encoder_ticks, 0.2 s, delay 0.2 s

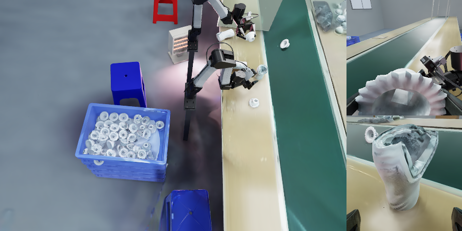R joints 11 115 28 73 -23 -1, 406 -103 68, 80 55 -22, 55 -83 -8, 86. L joints -2 87 37 50 64 0, 354 88 237, 41 -91 0, -91 -41 1, 69. Camera -53 -1111 1389, -3 46 -89, 100 7 0
2174,3354,2366,2875,1791,2041,86,2028,3042,2473,2616,2779,2045,69

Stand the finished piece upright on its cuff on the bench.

2228,3489,2562,2820,1835,2053,86,2028,3042,2473,2616,2779,2045,28
